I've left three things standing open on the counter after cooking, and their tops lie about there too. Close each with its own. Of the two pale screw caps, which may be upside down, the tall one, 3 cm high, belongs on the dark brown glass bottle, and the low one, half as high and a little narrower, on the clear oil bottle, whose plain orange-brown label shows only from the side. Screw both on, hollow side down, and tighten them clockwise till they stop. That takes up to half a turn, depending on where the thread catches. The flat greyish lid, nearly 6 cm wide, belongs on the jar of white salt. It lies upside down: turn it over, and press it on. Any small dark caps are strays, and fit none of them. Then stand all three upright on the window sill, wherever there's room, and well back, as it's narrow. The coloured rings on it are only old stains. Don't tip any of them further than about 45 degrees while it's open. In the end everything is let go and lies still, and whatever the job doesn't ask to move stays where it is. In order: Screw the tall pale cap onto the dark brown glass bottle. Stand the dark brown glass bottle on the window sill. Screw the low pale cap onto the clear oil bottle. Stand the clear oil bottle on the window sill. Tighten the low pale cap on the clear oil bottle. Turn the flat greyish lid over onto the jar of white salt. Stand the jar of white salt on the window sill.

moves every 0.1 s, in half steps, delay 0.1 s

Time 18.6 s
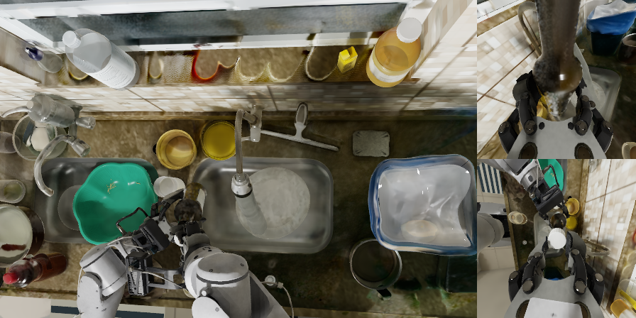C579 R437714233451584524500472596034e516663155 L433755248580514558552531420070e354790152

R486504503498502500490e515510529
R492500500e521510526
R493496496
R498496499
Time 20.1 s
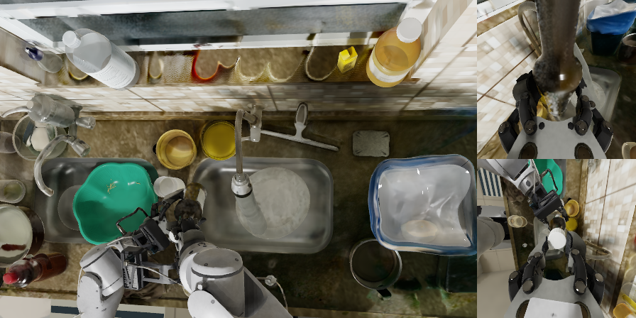C579 R435716234451583524501472596034e518665159 L433755248580514558552531420070e354790152

R498538509e518516533
R496522501
R498518500
R499520502
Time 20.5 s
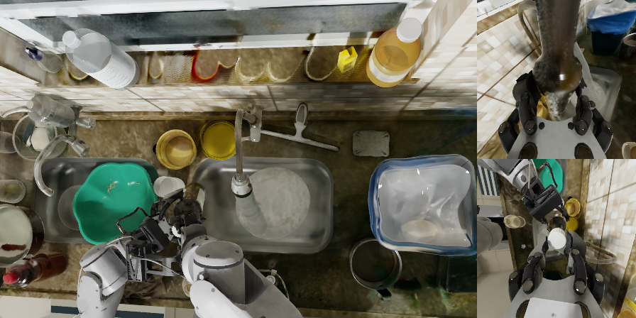C579 R434721236451584524501473596034e520667164 L433756249580515558552531421070e354790152

R499524502 L503496495
R499516502 L503496495
R497512505e508508517
R498514507e511510518
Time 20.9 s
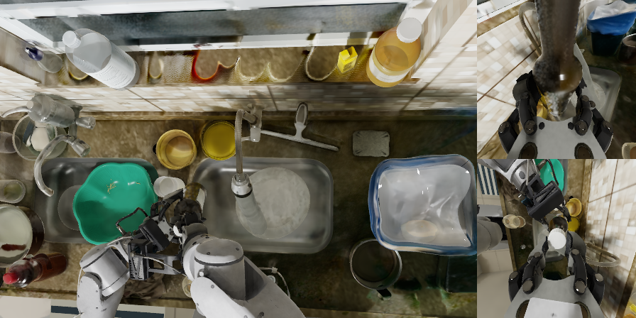C579 R434724236451584524501473596034e520667165 L433755248580514558552531421070e354790152

R497514505
R499510504
R499504504
hold
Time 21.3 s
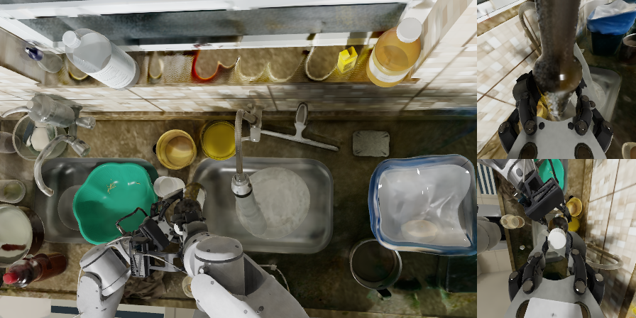C579 R433727237451584524501473596034e521668167 L433755248580514558552531421070e354790152

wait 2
R499500502500502500515
R500500502500502500515
R500500502502500500512
hold
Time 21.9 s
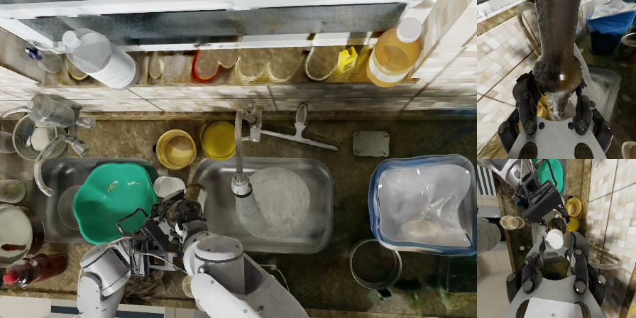C579 R433727237451584524501473596046e521668167 L433755248580514558551532420070e354790152

R501502498
R501502498
hold
L490500502501498506490
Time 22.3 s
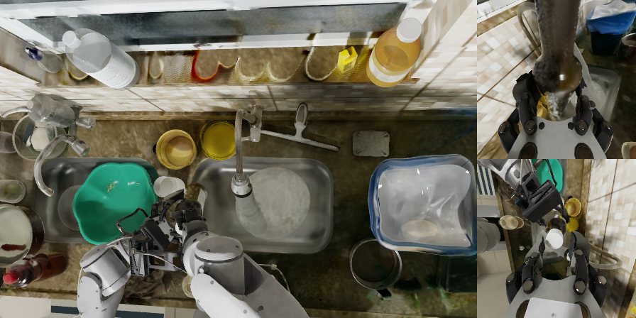C579 R433727237451584524501473596047e521668167 L433755248580514558552531420070e353790152

L484502502501496512490
R500500500509484496500 L474498502501494522490
R500500500517472492500 L469492501502494526490
R497500497511480495500 L476490502502496518490
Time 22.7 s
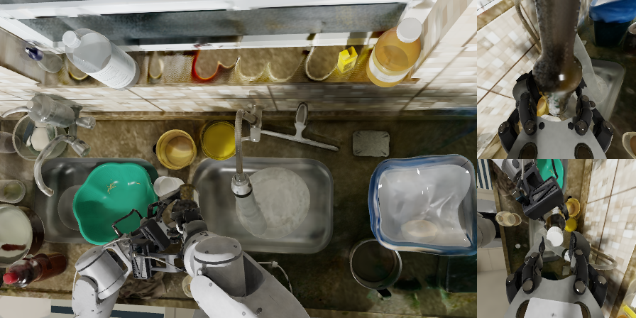C579 R434727238452584525493468594047e521669168 L429757248576524560550536422070e350788154

R497500497513474493500e523518525 L482492500503496514490
R498500499518464491500e529526534 L482494502502494516490
R494498499517466494500 L482492502502494516490
R496496499517470494500 L484492502503498514490
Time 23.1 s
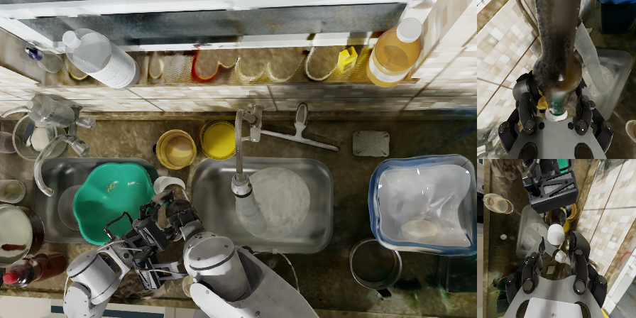C579 R434727237453585525471458586047e525672172 L425756248571532563549542424070e346784156

R495496497512478497500 L490494500502498510490
R495498497520460491500 L490496500502498508490
R498500499536434481500 L490494500502498508490
R495498495539426482500e513516518 L490496502500498508490
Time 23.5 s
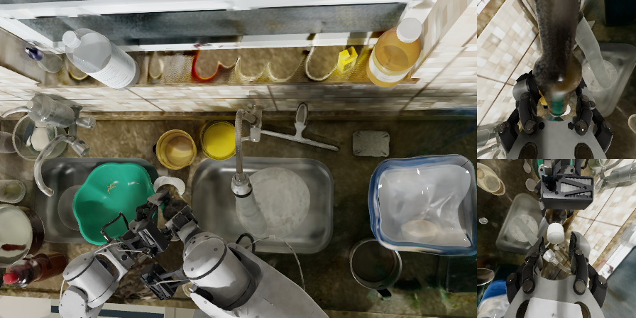C579 R434727238453585526445449566047e528675176 L423755248568536564547546424070e344782158

R495498497541422482500 L492494502502498508490
R503502495545416475500 L494496501501498506490
R503504495551408471500 L494498501
R503504495545416473500 L496498501
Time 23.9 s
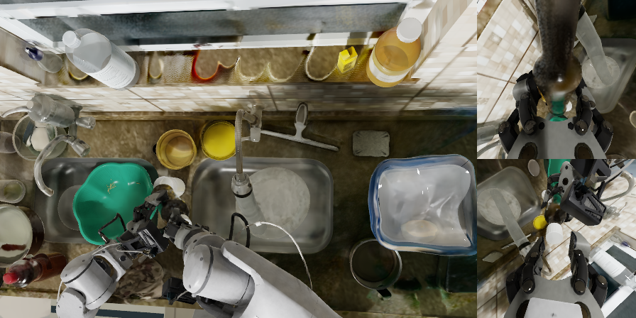C579 R433727238451583526419446523047e530678179 L422755248566538565546548425070e343781159

R507506494541426474500e488478476 L496498501
R509506496524454482500e488474474
R510504500506490492500
hold
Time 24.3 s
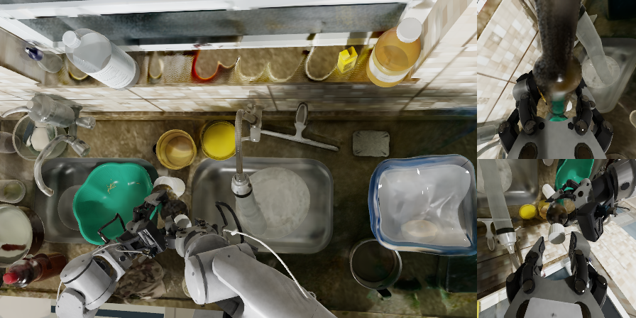C579 R434727237452584525413456480047e530677177 L422755248566538565546548425070e343781159

hold
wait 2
R498504500
R497508503
R494510501
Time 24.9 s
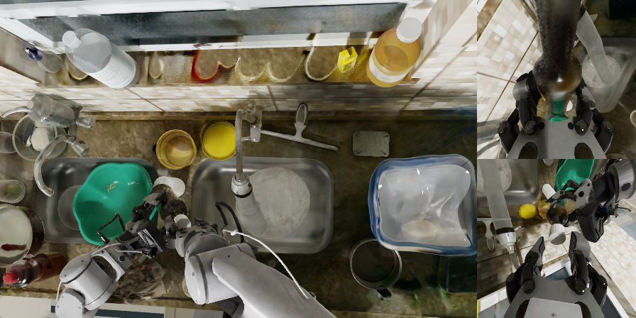C579 R434727237452584525413456479047e529677177 L422754248566538565546548425070e343781159

R494512501e489492497
R496510499500500498492e488492495
R500504500500502498492
R498500499500500500484
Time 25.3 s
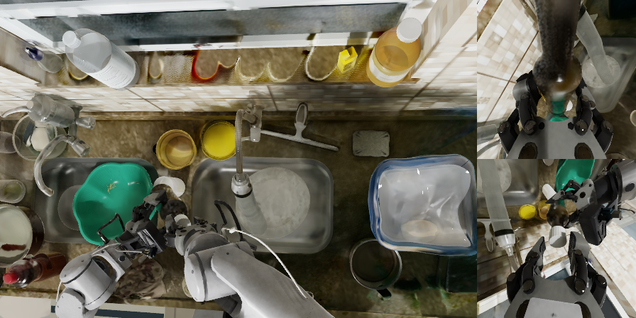C579 R433729238452584525413456480043e528676177 L422754248566538565546548425070e343781159

R498500499500500500484
R498500499500500500484
R500502498500500500484
R500502500500500500492
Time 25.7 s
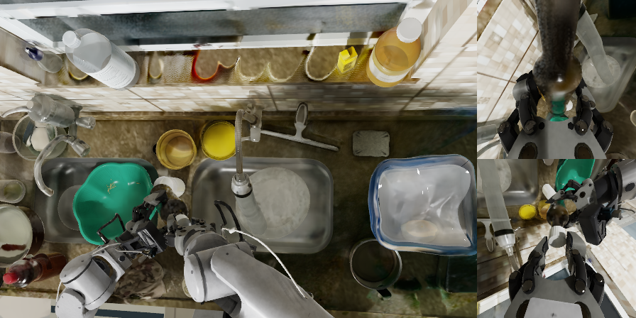C579 R433729238452584525413456480034e528676177 L422755248566539565546548425070e343781159

R500500498500500500492
R496506501500500500492
R494510501
R492512502
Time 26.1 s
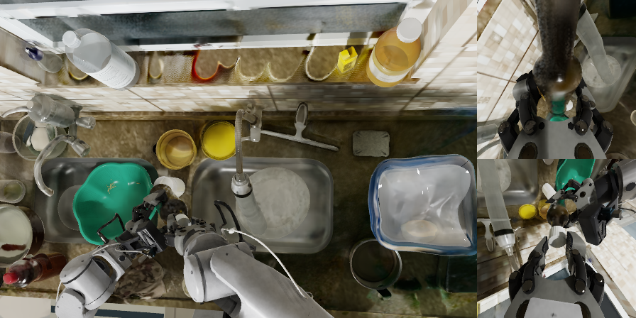C579 R433729238452584525413456480034e528676177 L421755249565539565546548425070e342780159

R494510499489516505490 L504498499
R496510499478532510490 L505496497
R498508499467554516490e487490491 L505496497
R498508499456572521490e478478477 L507494496
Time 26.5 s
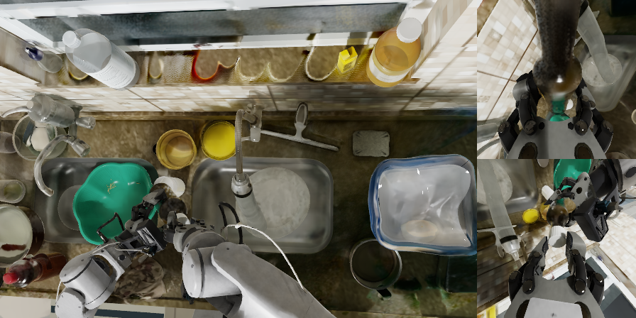C579 R432730238451584525414449501034e527676177 L421755249564539565546548426070e342780159

R500508498453580520490 L507494496
R500506500450586523490 L507494496
R502506500446592523490e433450436 L509494494
R505508503442600524490e421452429 L509494494
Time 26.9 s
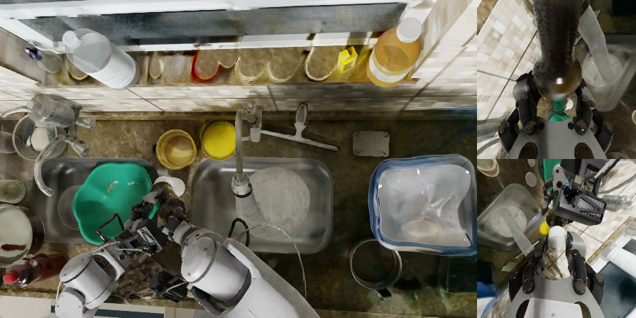C579 R431730238450583524435446554034e523671172 L421755249564540566546548426070e342780159

R508508506440608525490e417458432 L507494494
R512508507436614526490e424468442 L507494496
R515508511432620527490e440478455 L505494497
R514506507429624530490e455486468 L503496497
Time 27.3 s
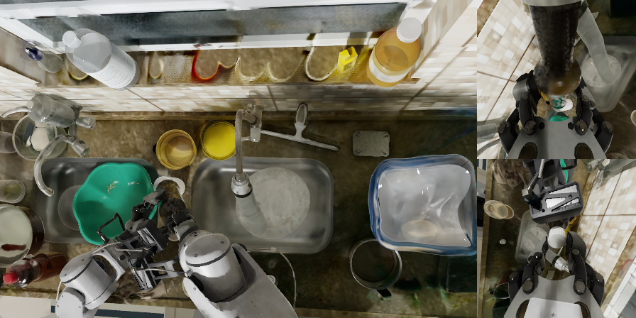C579 R430730237449583523480462590034e513666164 L421755249565539565546548425070e342780159

R512506505428626532490e473492482 L503496497
R511504503428624532490e488498493 L507498494
R511504502429618532490 L507498494
R509500504437606528490 L508498492
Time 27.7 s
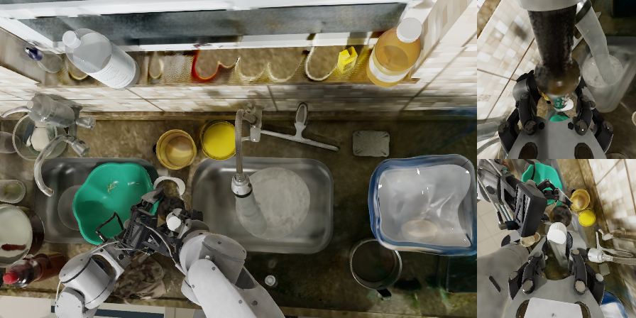C579 R430731237450583524551506586034e509665161 L420755250564539566547548426071e342780159

R510500508452586522490 L509498494
R507500513458582521490e518506514 L507498494
R510500514458582521490e523508519 L507498494
R507500511457580525490 L505496495
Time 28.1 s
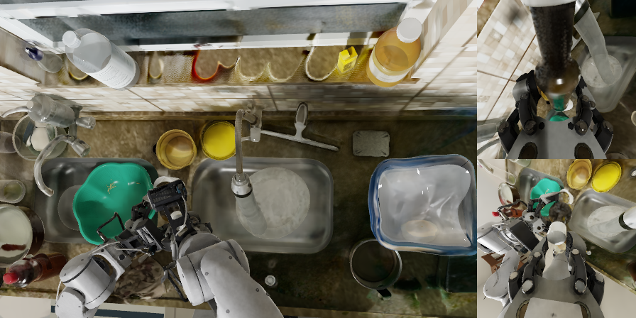C579 R430731237451584524586542528034e510665161 L421755249565539565547548426071e342780159

R507500511456580523490 L503498495
R506500507454580522490
R508504506465562515490
R507506504476544510490
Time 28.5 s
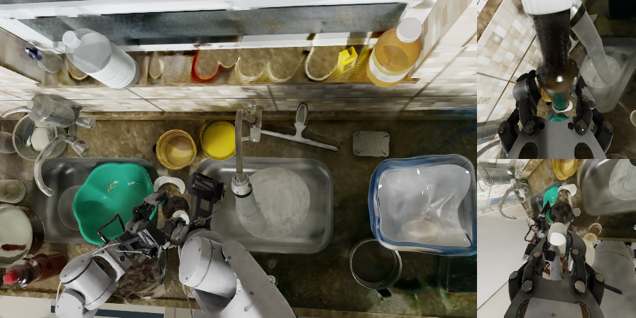C579 R430730238450583524574556463034e511665162 L422754248566538565546548425070e342780159

R507506504486524503490
R507506502498506499490
R506506501
R506506501
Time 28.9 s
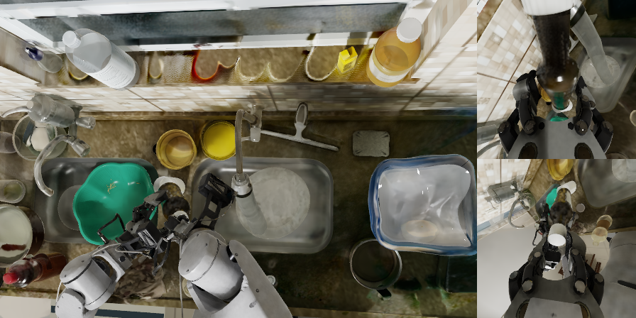C579 R431730239450583525565555448033e509665161 L422754248566538565545548425070e342780159

R506506501
R506506501
R506506501
R506506501
R504504501
R504504501
R504504499
R502502500
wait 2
R502502500498500499528
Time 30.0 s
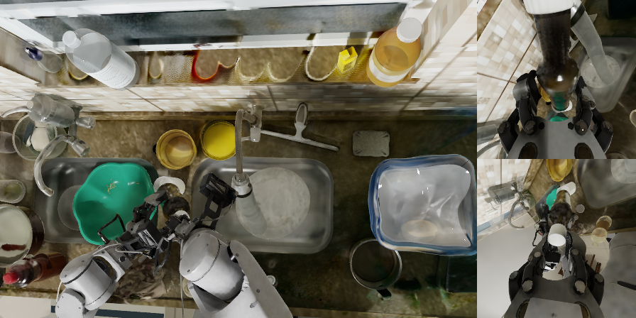C579 R431730239450583525565555448033e509664161 L422755248566539565545548425070e342780159

R502502500498500499528
R494496501500500502518
R492492500 L504504499
R494492499 L504504499
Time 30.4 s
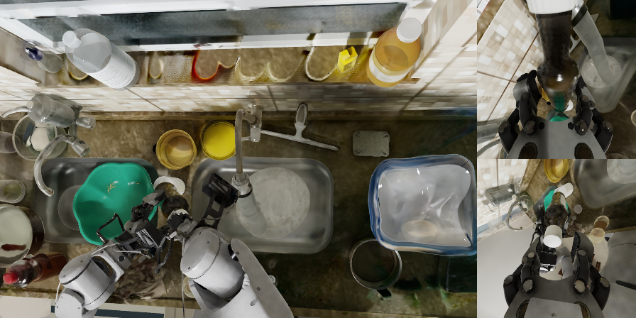C579 R432731239452584525566553447059e509665161 L421754249565538565546548426069e342780159

R496496499 L504502499
R498496499
R509476494
R522458488
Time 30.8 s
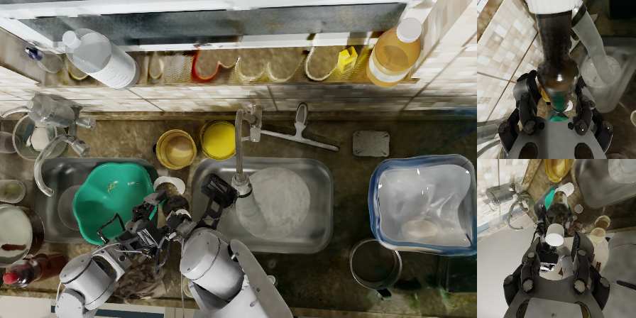C579 R432731239452584524566553447059e510664160 L422754249566538565546548425069e343780160

R537456474502492500500 L496500517497502497490
R548468460501486498500 L492498535492502492490
R545480458500488500500e533492459 L491496539492500492490
R535508458502486500500e522494462 L495488548489502490490
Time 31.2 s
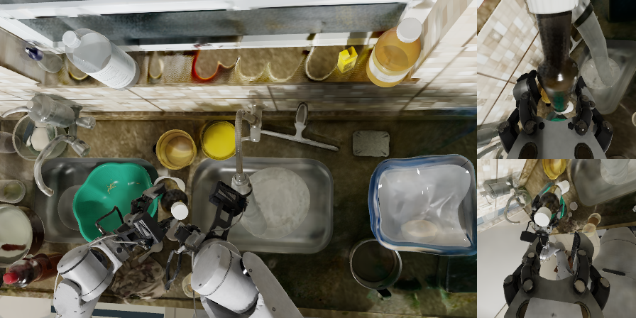C579 R439724233451584522570553452059e516663156 L421754253567538563547544423069e343780163

R536538460502482493500 L498482560486502487490
R532552453499480494500 L496478569486498487490
R521534468500486498500 L499484546491500490490
R519538469499488496500 L509470539492496492490
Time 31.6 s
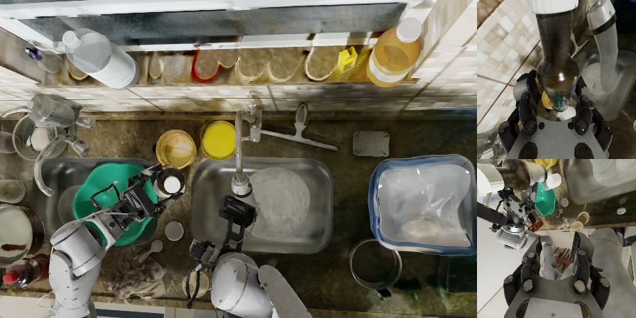C579 R445730225452586517577551462059e522663151 L420752264571538560550533420069e346777173

R523550466500486492500e508500490 L522456540488492495490
R527560458498484490500e508500492 L529442544488492495490
R522542474499490494500 L522456530493494496490
R519544477496494493500 L523456525493492498490
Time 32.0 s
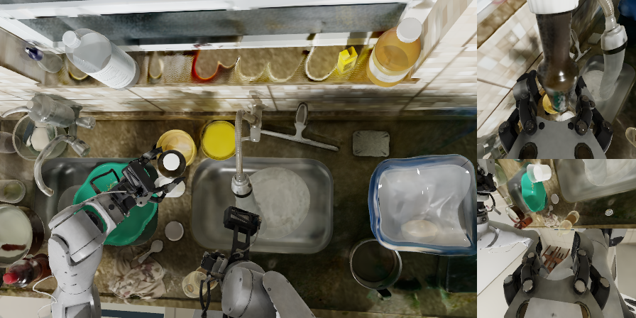C579 R450740218455588512583547470059e524663150 L423744273569540560556524420069e351772184

R521556476497494488500 L528450530491490498490
R524568473497494486500 L535436533493490498490
R518550479498496490500 L524454523496492499490e503450538
R518552481495498489500 L526456521494492499490e498444535
